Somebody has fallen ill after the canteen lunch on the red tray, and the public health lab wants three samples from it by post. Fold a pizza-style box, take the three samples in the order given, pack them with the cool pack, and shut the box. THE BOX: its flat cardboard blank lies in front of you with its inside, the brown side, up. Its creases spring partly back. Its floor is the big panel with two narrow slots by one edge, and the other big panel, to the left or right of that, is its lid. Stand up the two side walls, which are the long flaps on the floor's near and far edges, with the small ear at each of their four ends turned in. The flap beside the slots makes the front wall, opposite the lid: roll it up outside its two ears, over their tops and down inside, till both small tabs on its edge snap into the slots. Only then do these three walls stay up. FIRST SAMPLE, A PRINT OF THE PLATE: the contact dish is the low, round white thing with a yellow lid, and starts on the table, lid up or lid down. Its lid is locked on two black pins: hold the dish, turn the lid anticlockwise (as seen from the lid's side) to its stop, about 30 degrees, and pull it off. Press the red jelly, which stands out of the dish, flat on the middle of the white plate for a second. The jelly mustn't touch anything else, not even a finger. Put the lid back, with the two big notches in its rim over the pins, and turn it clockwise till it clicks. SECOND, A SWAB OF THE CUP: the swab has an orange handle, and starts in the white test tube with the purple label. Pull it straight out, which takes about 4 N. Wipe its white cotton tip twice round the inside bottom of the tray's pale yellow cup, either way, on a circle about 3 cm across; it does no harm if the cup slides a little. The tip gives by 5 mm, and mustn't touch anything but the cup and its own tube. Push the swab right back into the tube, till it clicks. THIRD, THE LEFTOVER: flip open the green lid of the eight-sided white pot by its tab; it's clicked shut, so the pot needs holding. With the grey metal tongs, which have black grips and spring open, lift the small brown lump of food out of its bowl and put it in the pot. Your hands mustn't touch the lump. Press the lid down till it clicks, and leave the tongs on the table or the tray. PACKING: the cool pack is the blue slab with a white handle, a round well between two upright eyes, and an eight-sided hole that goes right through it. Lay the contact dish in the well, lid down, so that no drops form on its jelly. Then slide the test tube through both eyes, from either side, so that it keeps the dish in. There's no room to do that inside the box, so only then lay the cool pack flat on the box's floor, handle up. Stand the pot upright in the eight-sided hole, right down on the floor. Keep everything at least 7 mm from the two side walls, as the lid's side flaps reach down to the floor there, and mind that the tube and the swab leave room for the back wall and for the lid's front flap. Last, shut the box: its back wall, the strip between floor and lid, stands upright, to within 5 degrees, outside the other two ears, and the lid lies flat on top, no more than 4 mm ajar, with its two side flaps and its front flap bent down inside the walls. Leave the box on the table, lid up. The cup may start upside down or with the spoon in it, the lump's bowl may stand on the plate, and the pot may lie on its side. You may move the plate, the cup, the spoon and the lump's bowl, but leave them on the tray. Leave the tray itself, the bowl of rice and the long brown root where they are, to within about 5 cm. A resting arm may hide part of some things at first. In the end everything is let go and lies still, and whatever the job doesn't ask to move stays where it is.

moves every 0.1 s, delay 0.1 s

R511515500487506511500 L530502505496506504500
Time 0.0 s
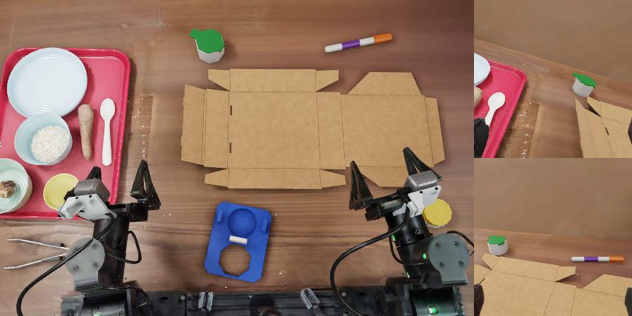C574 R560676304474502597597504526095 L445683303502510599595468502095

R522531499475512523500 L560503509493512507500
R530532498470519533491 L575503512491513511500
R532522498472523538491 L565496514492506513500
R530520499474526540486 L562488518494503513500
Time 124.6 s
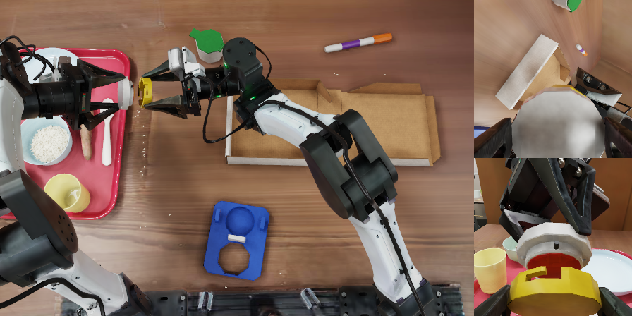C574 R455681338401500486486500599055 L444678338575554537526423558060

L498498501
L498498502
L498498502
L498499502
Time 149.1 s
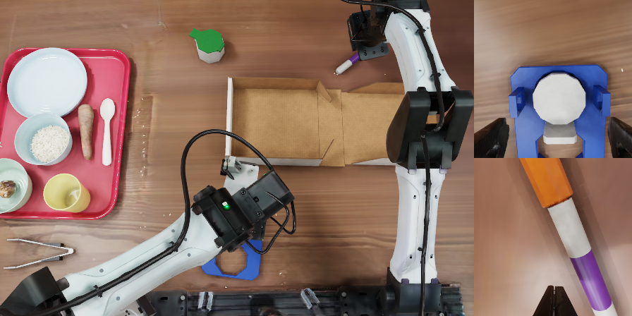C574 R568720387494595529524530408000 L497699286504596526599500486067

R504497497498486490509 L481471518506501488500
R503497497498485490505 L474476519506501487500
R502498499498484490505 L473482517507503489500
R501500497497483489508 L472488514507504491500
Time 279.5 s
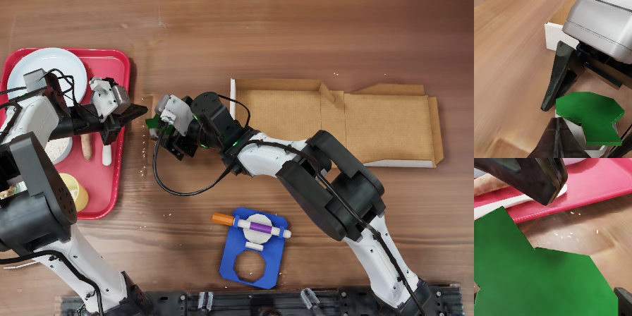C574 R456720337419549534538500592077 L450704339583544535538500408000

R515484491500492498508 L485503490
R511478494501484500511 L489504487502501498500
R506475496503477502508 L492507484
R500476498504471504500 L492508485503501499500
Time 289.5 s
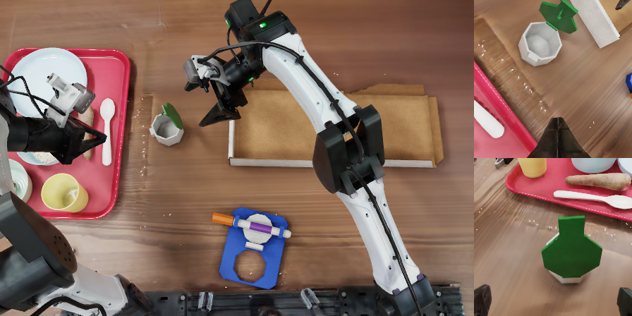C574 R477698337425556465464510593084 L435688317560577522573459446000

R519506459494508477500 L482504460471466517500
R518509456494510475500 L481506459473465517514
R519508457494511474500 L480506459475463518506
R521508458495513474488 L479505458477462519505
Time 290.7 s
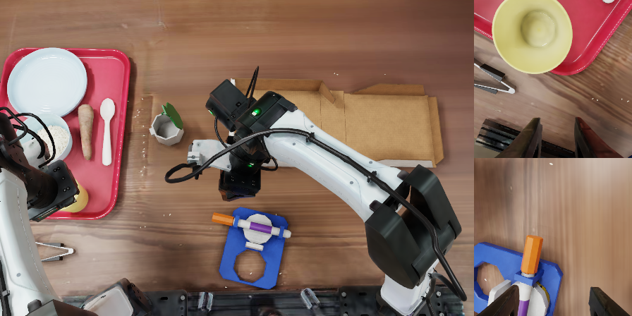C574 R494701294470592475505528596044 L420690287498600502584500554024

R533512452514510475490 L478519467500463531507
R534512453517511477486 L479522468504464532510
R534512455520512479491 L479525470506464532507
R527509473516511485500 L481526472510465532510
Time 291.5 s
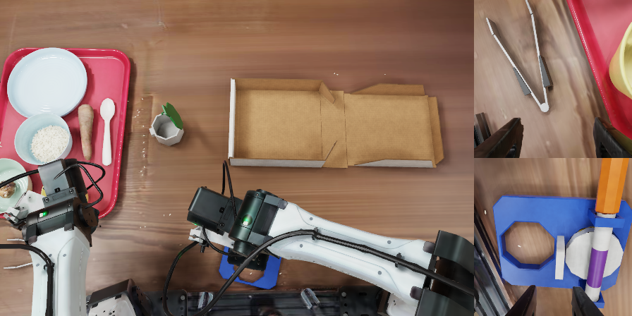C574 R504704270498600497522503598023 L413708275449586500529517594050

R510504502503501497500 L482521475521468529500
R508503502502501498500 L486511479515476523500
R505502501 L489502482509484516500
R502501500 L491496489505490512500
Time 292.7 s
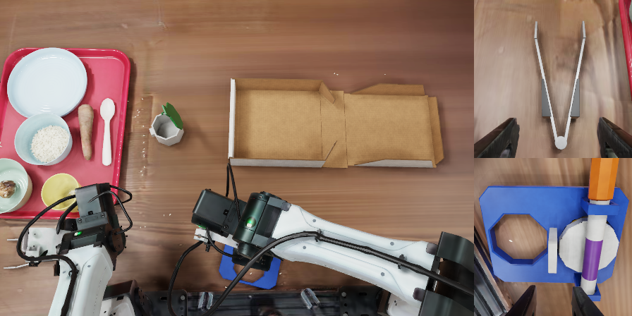C574 R507705270500600500524500597023 L408715268427568496495501600054

hold
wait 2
R500512500 L493506501
R500525500 L486512502
R503534499 L483518498496501498500
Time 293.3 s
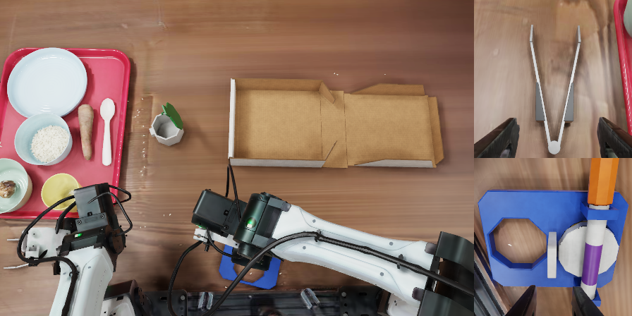C574 R506707271498600501524500597023 L406715269425567499494495600054

R504538498499501497500 L484522495492503496500
R505535497498501495500 L484524495491505495500
R506530497498501495500 L485524496492506495500
R504520498498501496500 L488523497492506495500
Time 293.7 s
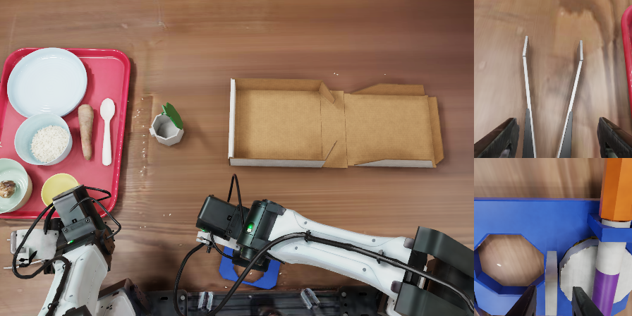C574 R506717270497600501524499597023 L398720270424565498491493599054

R504513499498500496500 L491522496492506494500
R503509499499500496500 L496517497493505494500
R502508499499500497500 L501512498494505495500
R502508499499500497500 L503508499496504496500
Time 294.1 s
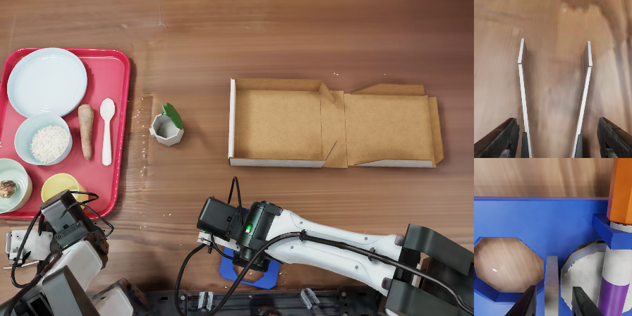C574 R506718270498600501524500597023 L395724269425566496493497600054

R503508499499500497500 L502506500498503496500
R502506499 L502505500498502496500
R501503500 L501505500498502497500
R500501500500500499478 L501504501499502497500
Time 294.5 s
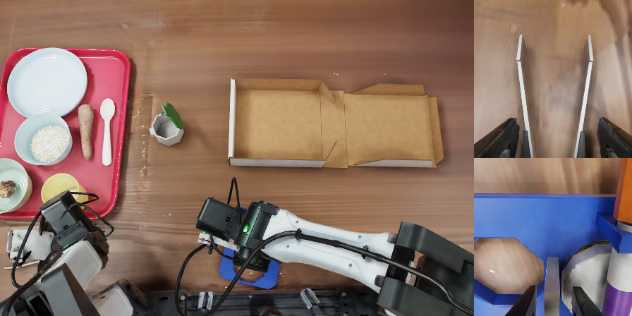C574 R507720270500600500524500597023 L395725269426567497495499600054

R500500500500500500478 L501502500
R500500501500500500494
R500500501500500500494
R500500500500500500494
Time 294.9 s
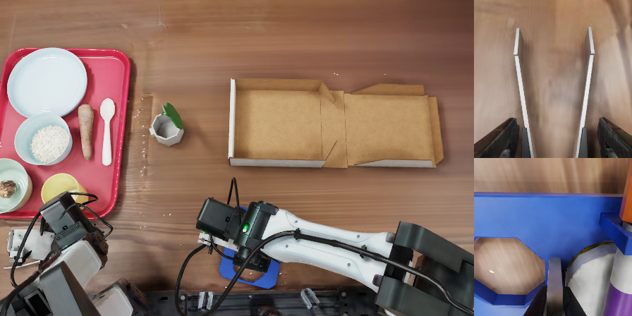C574 R507720270500600500524500597008 L396726269427569497496500600054

L499498500500499501480
L499498501500499501480
L499498501501499501489
L498498501
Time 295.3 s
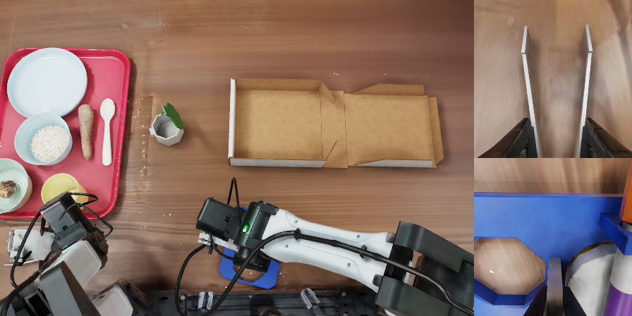C574 R507720270500600500524500597008 L396726268428569497496501600035

L499498501
L499498501
R500482500 L498498501
R500465500 L498498501
R498450507 L496477501
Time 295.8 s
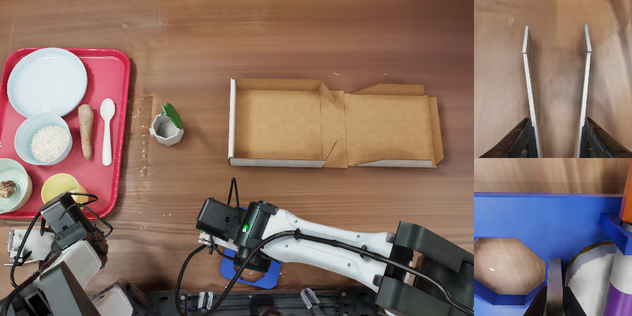C574 R508719270503600500524499597008 L396726268428569497496501600034

R492440514501499507494 L494455502
R492441528502497510494 L485440512505499495500
R494447540503495510494 L478439521507499487500
R500458547503493509494 L478448526507500477500
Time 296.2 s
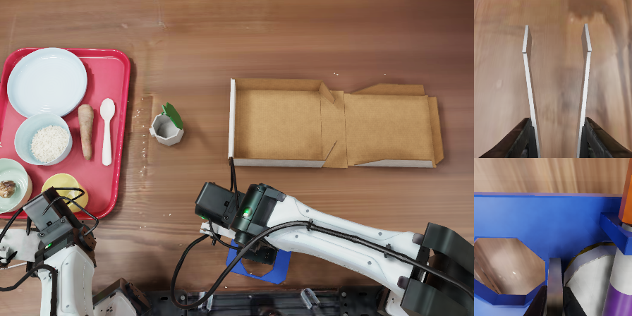C574 R511707274507600498525500597008 L395713267432573492493504600034

R504465549502491507494 L480454530507502471500
R506474551502490506494 L482464537508503468500
R506480552502489505494 L483469543510503467500
R507486551502489504494 L484477549511502467500
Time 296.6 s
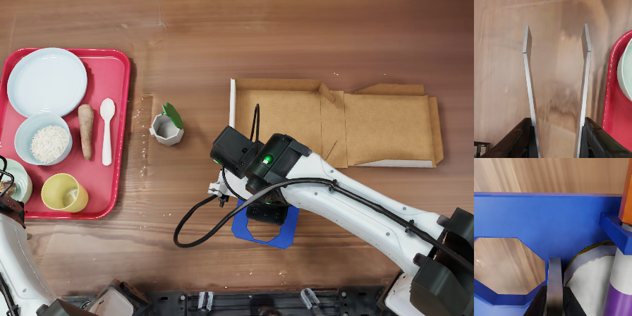C574 R514699291503600500523500597008 L387697272457590490488506599034

R508487551501489503494 L484482554511501467500
R508487552502489504494 L485489557512500467500
R508488553502489504494 L486494559512499467500
R509489552502489504494 L491507557512498466500
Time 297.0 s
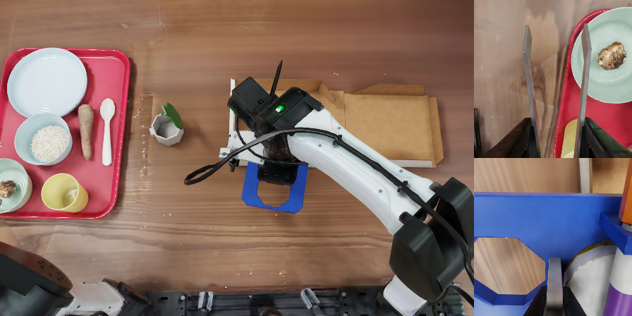C574 R518699307503600499518501598008 L382689286492599493489506599034

R509490552502489504494 L494518555512497466500
R509493552503489504494 L499518539511498476500
R509495552503490504494 L501511525509498486500
R509498551502490503494 L503501513507499493500
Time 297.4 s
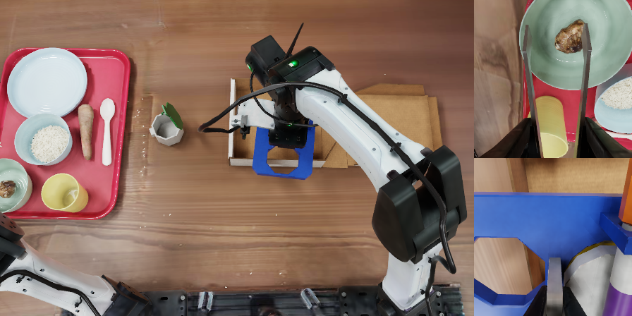C574 R523700324503600499511501599008 L379693299521598498487505599034

R509500550502490503494 L501499509506500496500
R505497534503492503494 L501502507504500496500
R501491518503494503494 L501503506504500496500
R497485508503495504494 L501503504503500497500
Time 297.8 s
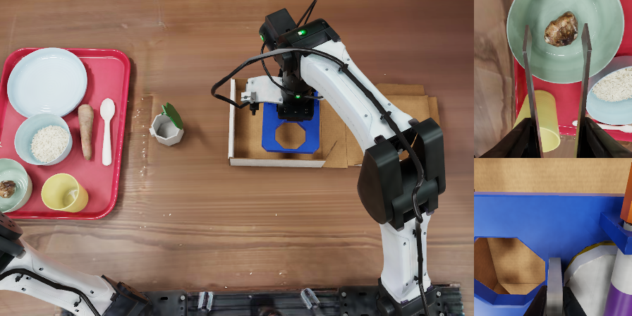C574 R527705337503600498506502600008 L379692301523597502486501599034

R495484507504497504494 L501504502
R496486506503498504494 L500503502
R496486505503498503494 L500502501
R496487505503499503494
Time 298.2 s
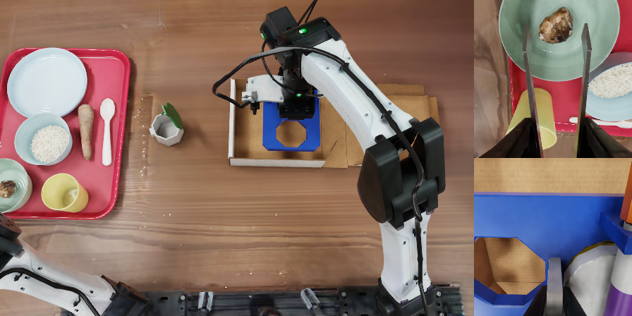C574 R527704338503600499503501600008 L379693302526597504486500599034

R497490503502499503494
R499493501
R499494500
R500495501
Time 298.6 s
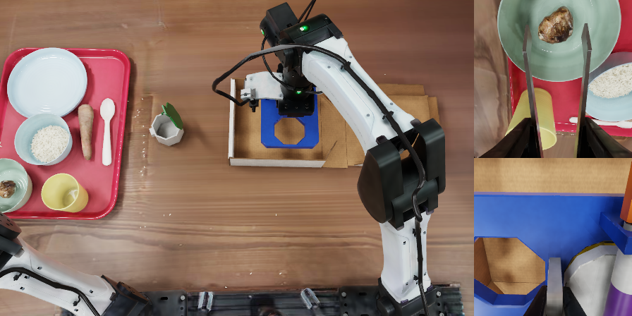C574 R526703338501600500502500600008 L380693302526596504486500599034

R500495501
R500495501
R500495501
R500495500
R500495500
R500496500
R500497500
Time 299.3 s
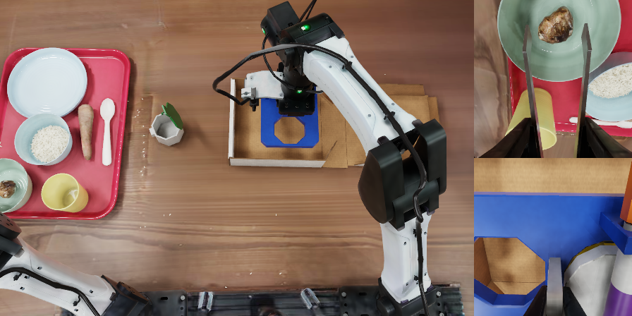C574 R526702338500600500502500600008 L380693302526596504486500599034

hold
hold
hold
L500501497500510502500
L501503495501519503500
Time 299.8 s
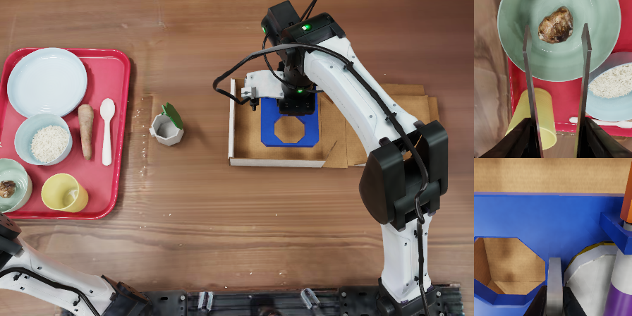C574 R526701338500600501502499600008 L380693302526596504487500599034

L502504493501527504500
L503505491500531504500
L505505488499533504500
L506504489499534504500
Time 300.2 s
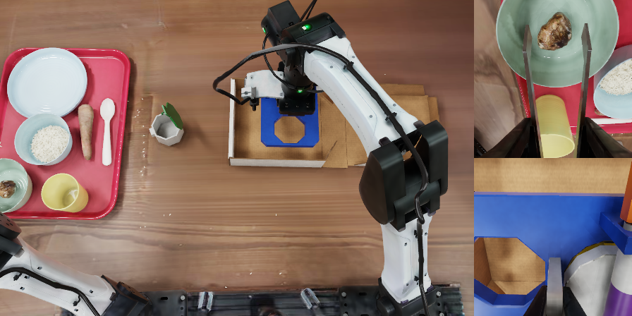C574 R526701338500600501502499600008 L379695300524597500509498600034

L506503489499535504500
L506500489500536504500
L506498489500536504500
L506498489499536504500
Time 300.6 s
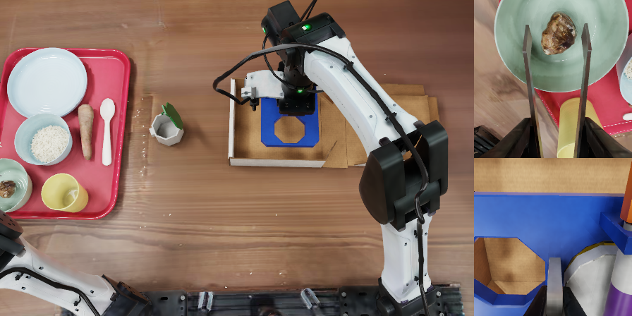C574 R526701338500600501502499600008 L379698297520598493543498590034

L505503492499527503500
L505508494499517502500
L505513495499509501500
L506514496499506501500
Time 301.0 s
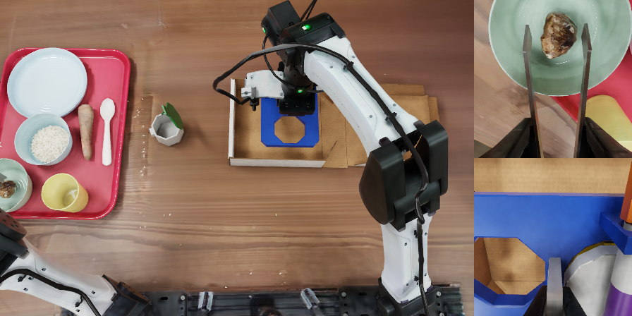C574 R526701338500600501502499600008 L379700296517598489560499580034

L506511497499504501500
L506508497499503501500
L506506497
L506507497
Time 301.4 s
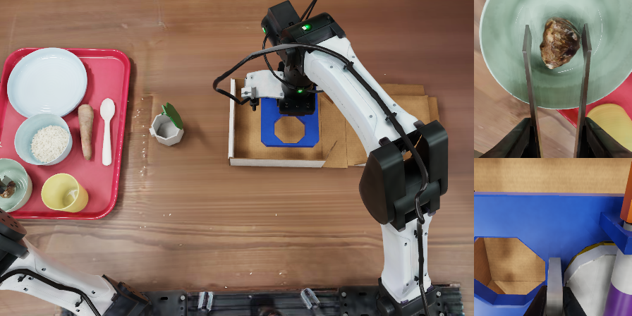C574 R526701338500600501502499600008 L379705296516598489561499579034

L507504497
L506501497
L506500497
L506499497
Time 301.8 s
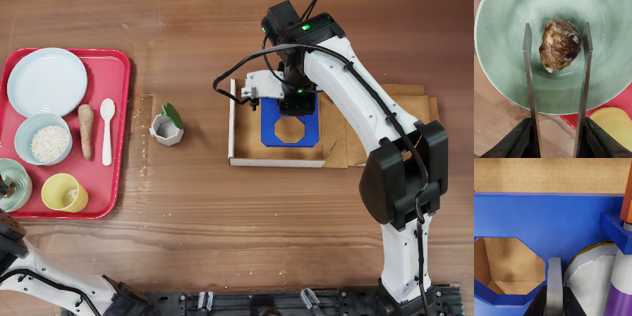C574 R526701338500600501502499600008 L379706296516598489561499579034

L506499497
L506499497
L504498499
L502496500
L501497500500501501495
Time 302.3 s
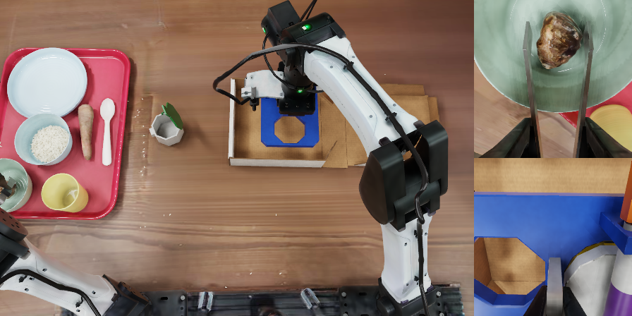C574 R526701338500600501502499600008 L380707295516598488562500578034

L501498500500500500495
L501500499500500499494
L500501500500500499494
L500501500500500499494
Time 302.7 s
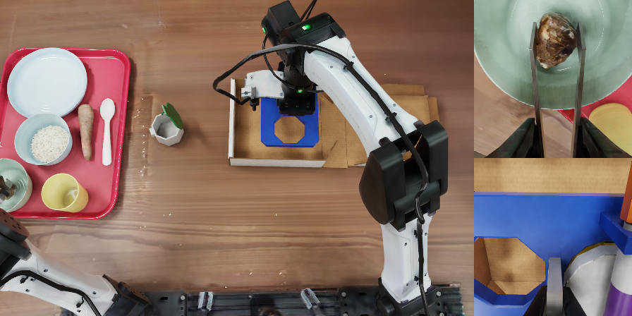C574 R526701338500600501502499600008 L380706295515598488563500578029

L500501500500500499495
L500501500500500499495
L500501500500500500507
hold
hold
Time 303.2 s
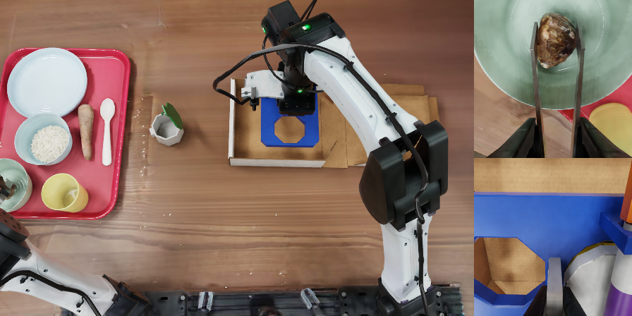C574 R526701338500600501502499600008 L380706295515598488563500577029

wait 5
L500495500
L500490500
L499486501
L498481502
L495473504502500502500
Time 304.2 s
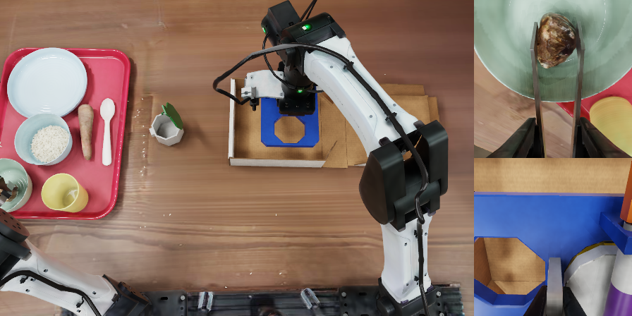C574 R526701338500600501502499600008 L382705294517598486563500577029

L494467505503500503500
L494463506503500503500
L494462505503500503500
L494472505503500504500
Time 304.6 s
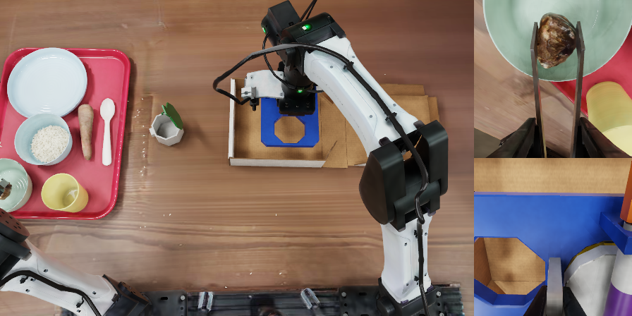C574 R526701338500600501502499600008 L382697294518597486563500577029

L494483505503500504500
L496490504502500502500
L497490503502500502500
L496491503502500502500
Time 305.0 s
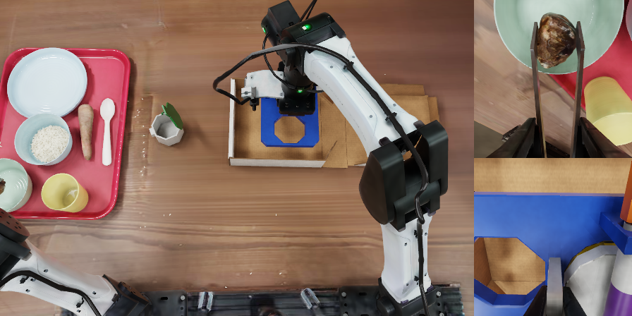C574 R526701338500600501502499600008 L381693295517598486563500577029

L497492503502500502500
L497493503
L499495502
L499497501
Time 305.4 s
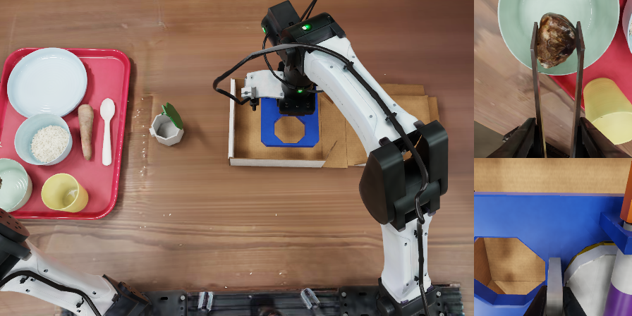C574 R526701338500600501502499600008 L380692295515598488563500577029

hold
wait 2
R499510500 L507486504502506502500
R498520500500500499494 L514474507503512504500
R499530498 L522476513503522504500
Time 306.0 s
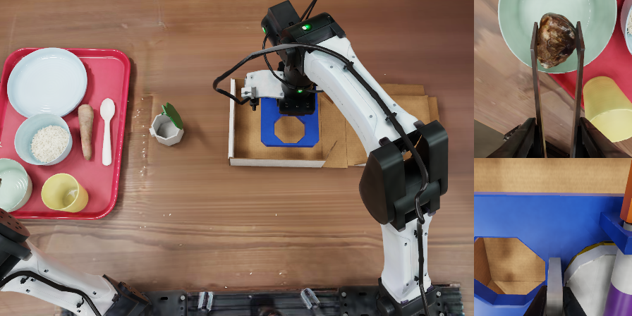C574 R526701339499600502502498600008 L381690296515598488565500576029

R502538493497500497494 L527485517502529504500
R503541492496500497494 L530497516498533500500
R504543492496500497494 L532505513494535497500
R504539492495500496494 L533510510492536497500
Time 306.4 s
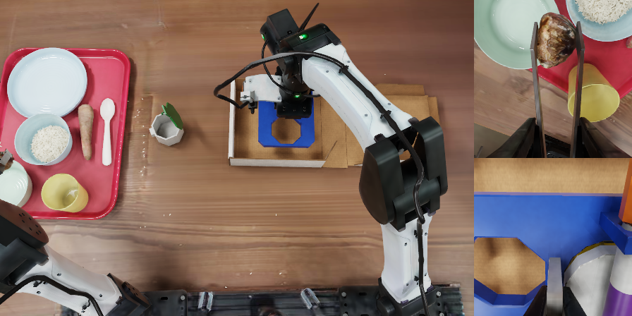C574 R525708341498600504502496600008 L390682303507599490584500554029

R505536490494500496494 L533511510493536498500
R504534491495500496494 L534510510494537499500
R504537490494500496494 L533508510496536500500
R505534489494500495494 L532506510497536501500
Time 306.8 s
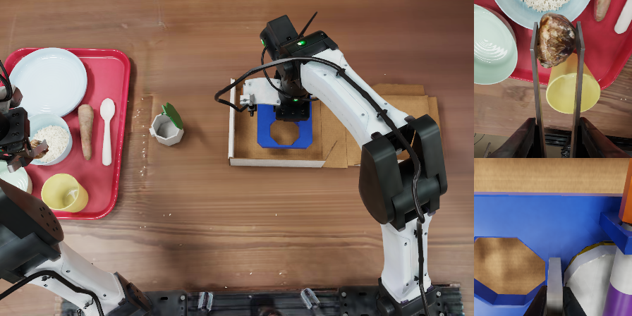C574 R525712341498600506502494600008 L403684308504598483598499519029

R506530489493501495494 L530507512497536501500
R506527490494501496494 L530508512497536501500
R505525491494501496494 L530509513496537501500
R505525490494500496516 L530509512496537501500
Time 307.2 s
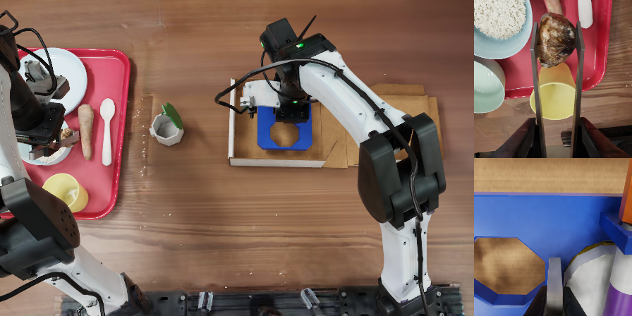C574 R525714341498600505502495600008 L414683314497598483598500481029

R505525490494500496516 L530508513497536502500
R505505491495501496512 L529508513497536502500
R504484491495501497500 L530508513497536502500
R502463496 L529508513497536502500
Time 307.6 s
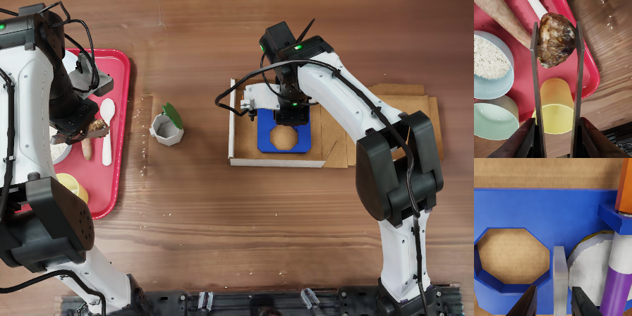C574 R526716339500600501502499600022 L425683320490598485584501445029

R498449503 L529508514497536502500
R496461506504500502500 L529510515496537502500
R496476506504500502500 L529512516497537502500
R498486503503500501500 L533526520497527501500
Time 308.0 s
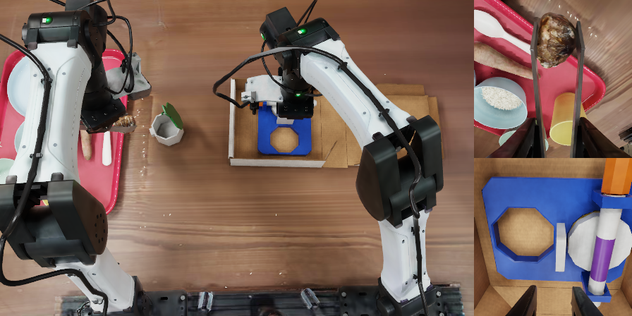C574 R527706338502600498503502600023 L436683324484598491557501418029

R498487503503500501500 L537539521496518501500
R498488503503500501500 L526538513494509502500
R498488502503500501500 L512531504493503502500
R498489502 L500521499495500502500
